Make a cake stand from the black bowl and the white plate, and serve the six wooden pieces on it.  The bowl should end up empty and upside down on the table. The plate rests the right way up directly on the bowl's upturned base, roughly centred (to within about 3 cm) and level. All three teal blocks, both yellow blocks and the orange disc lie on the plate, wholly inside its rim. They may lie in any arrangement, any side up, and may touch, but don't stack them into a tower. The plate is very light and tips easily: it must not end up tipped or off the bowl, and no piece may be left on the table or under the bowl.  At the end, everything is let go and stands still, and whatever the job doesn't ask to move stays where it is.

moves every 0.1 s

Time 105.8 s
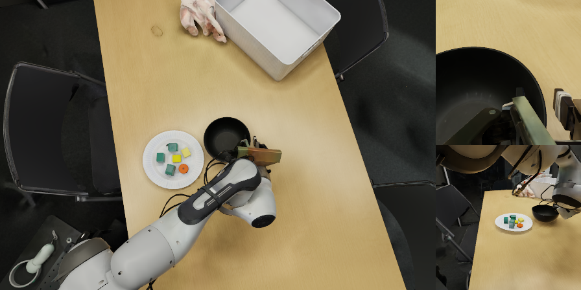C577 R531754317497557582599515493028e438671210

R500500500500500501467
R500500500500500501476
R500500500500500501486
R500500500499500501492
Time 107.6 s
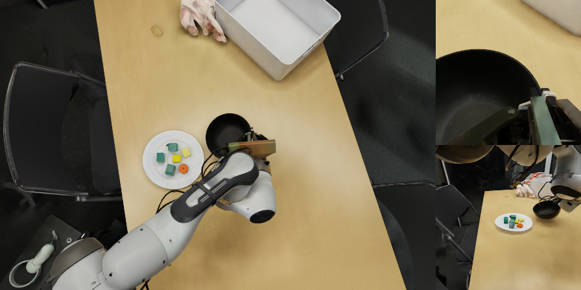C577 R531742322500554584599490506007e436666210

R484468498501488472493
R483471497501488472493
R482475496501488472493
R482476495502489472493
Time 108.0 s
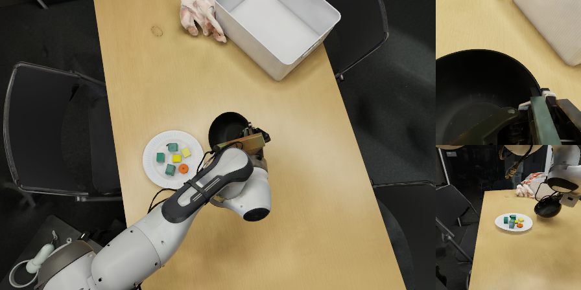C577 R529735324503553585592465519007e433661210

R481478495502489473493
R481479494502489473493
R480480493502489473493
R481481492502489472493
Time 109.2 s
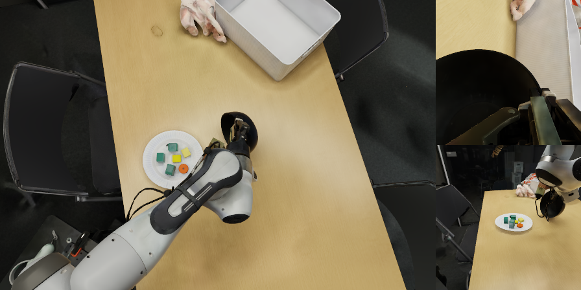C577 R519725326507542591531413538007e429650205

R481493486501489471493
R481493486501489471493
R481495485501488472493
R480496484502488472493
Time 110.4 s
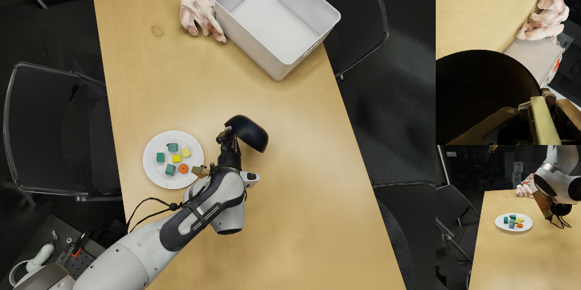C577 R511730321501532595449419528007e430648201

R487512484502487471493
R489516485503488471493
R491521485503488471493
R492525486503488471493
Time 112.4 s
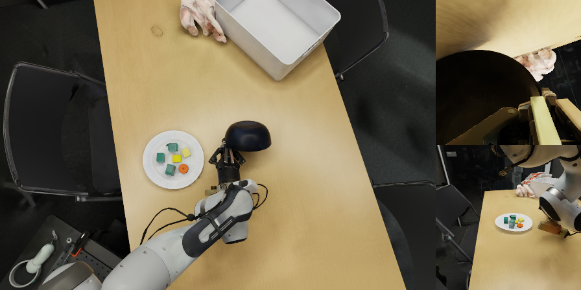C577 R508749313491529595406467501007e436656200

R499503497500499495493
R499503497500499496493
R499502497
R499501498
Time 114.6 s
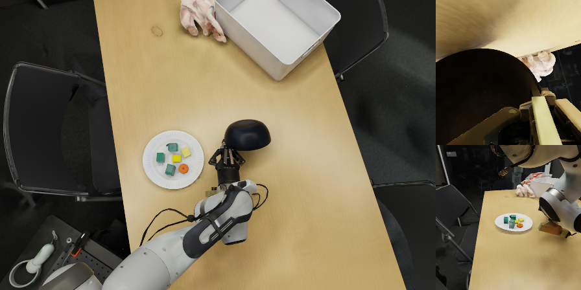C577 R508749313491529595404471500006e437656199

R500501500500500500495
R500501500500500500525
R500500500500500500525
R500500500500500500523
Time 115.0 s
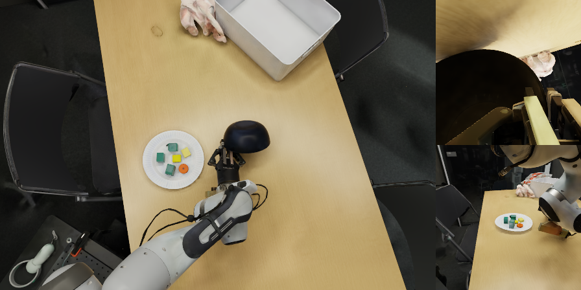C577 R508750312491529595404471500021e437655199

R501499500500500500514
R502504495495498494505
R502510491491495488500
R503514487487493483500
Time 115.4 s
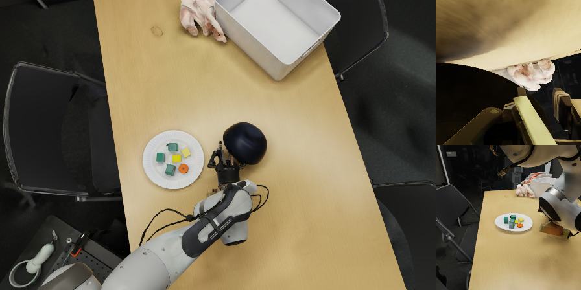C577 R508752311491535593403476499030e436655199

R502515485485492481500
R501516484484491480500
R500517483483491480500
R500518480488493485500
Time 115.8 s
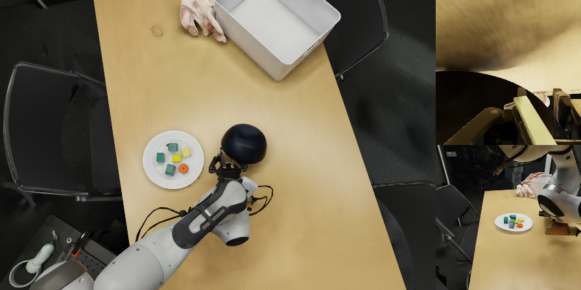C577 R509757306491550586400495493030e434653201

R501520477493496491500
R501521472497498495500
R503522468498499498500
R504515467
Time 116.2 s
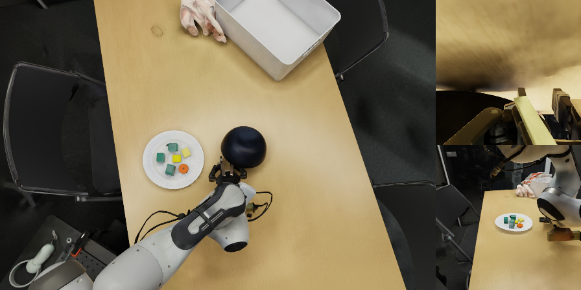C577 R510763298493556583400500492030e433652200

R505507467
R504501467
R502496467503498500500
R501494467503498500500
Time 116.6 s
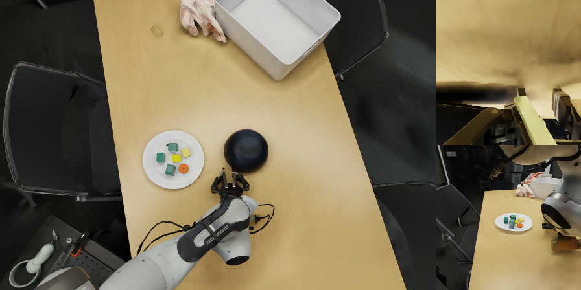C577 R512766288494556582400500492030e435651197

R501493466502498500500
R500486470502502505500
R498479474502505510500
R490475480502509516500
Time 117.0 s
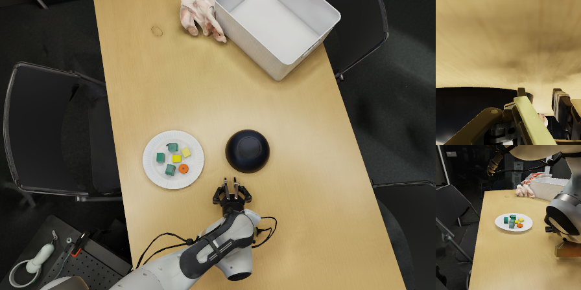C577 R513763279495555583400497496030e434648193

R484474485501512521500
R473480488501514524500
R465486490501515525500
R461491490501516525500
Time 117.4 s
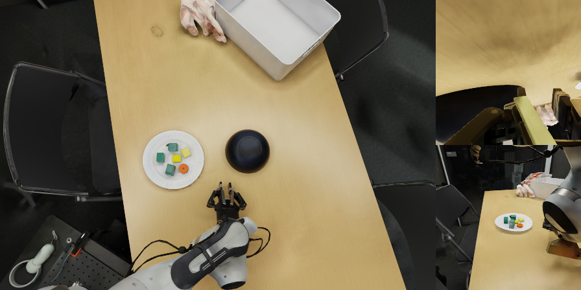C577 R507759274494555583403477509030e430642190

R459492491502517525500
R459492493502518525500
R460492493502518524500
R461491493501519524500
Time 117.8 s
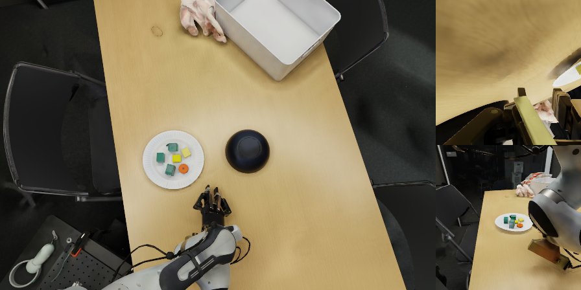C577 R495760271494553584414455523030e424636188

R463491493501519524500
R464491493500519524500
R465491493500519524500
R465491493500519524500
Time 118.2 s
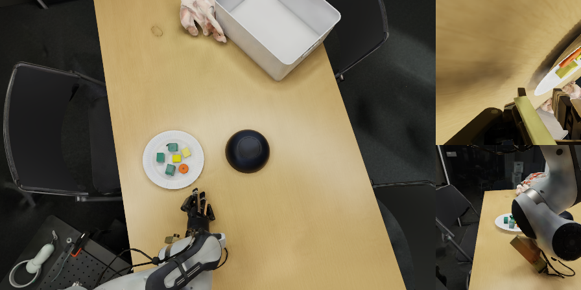C577 R483760268496553585431437536030e419631186

R465491493500519523500
R466491494500519523500
R466491494500519523500
R467491494500520524500
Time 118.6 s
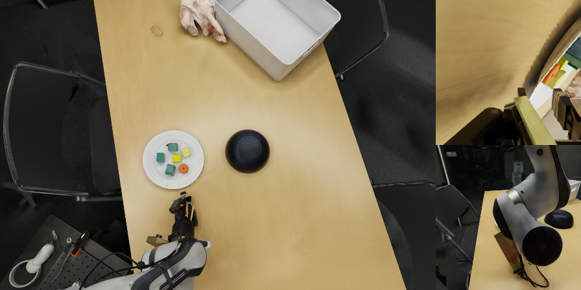C577 R472760265498553585454424546030e413627185

R469490495501519522500
R478490498501515517500
R483491501501514516500
R487492503501513515500
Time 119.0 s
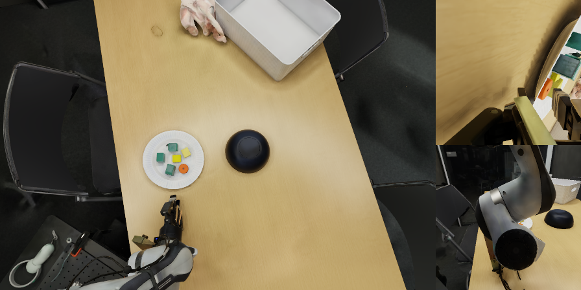C577 R463760262500553585474418551030e407624183

R489493505501513514500
R493493506501510511500
R498495509501509510500
R502496512501509509500
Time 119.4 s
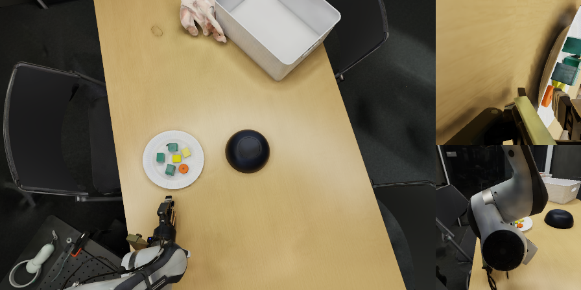C577 R459760261501554584486417553030e405623183

R504498514501509509500
R504499516501509509500
R504501516501509510500
R505501515501508508500
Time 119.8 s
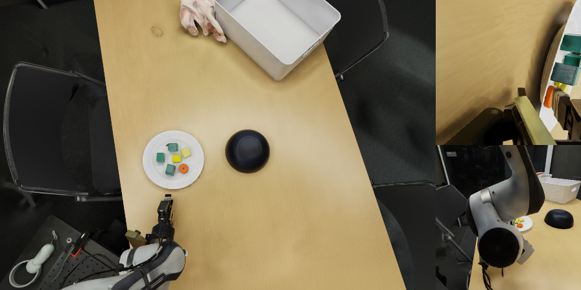C577 R458761263502554584495416554030e405623183

R506501513501506506500
R507501512501505505500
R508501511502504504500
R508500511502504503500
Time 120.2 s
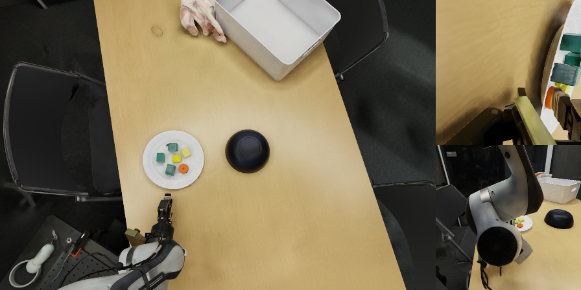C577 R458761263502554584498416554030e405623184

R508500511502504503500
R508500511501503502500
R507500509
R506501506
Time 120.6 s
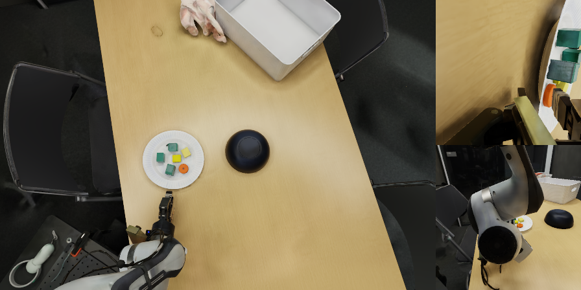C577 R459761266503553585502415553030e406624185

R504501502
R502501500
hold
hold
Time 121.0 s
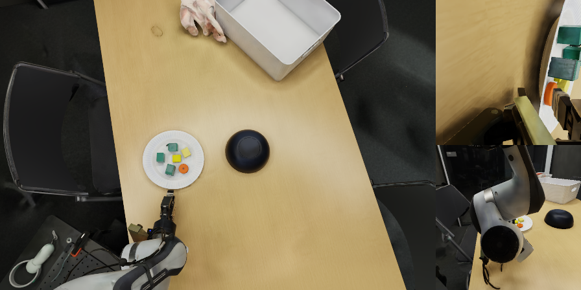C577 R460761266504554584502416553030e407624185

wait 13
R500502506
R500505513
R500506513
R501507516
R503509517
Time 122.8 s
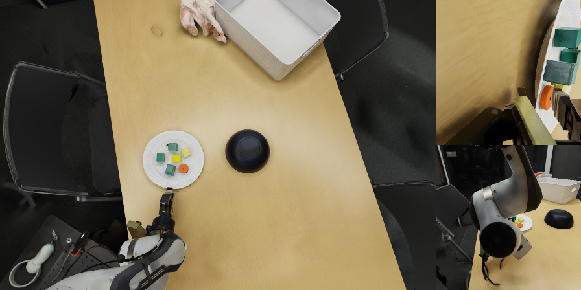C577 R459761269504553584502415553030e406624186

R504510517
R504511514
R504511513
R504511513
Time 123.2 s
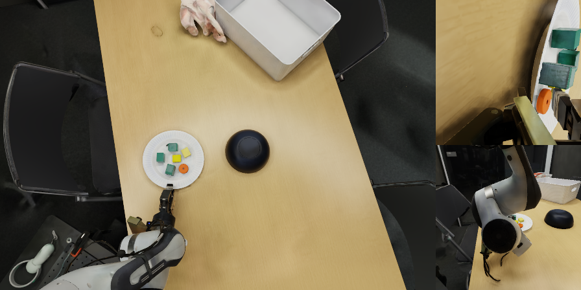C577 R459761272504553584502415553030e407625187

R504511514
R503510515
R503510513
R503510510
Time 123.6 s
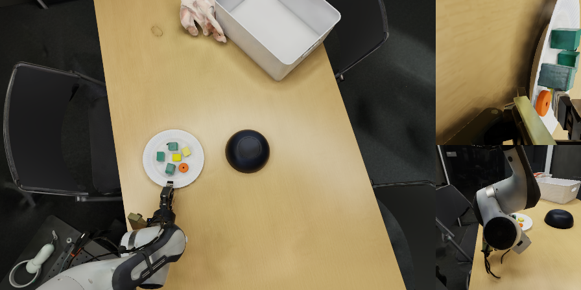C577 R459761275504554584502416553030e407626189

R503510508
R504509506
R504509505
R503509505
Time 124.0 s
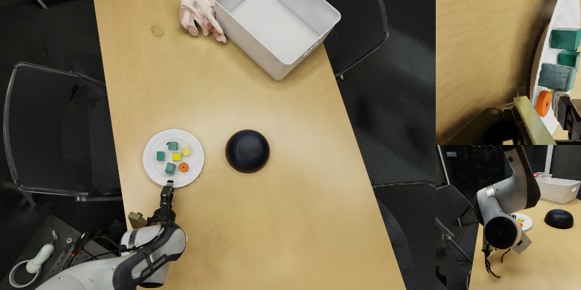C577 R459761275504554584502416553030e408626189

R503509505
R503508504
R502506503
R502504501
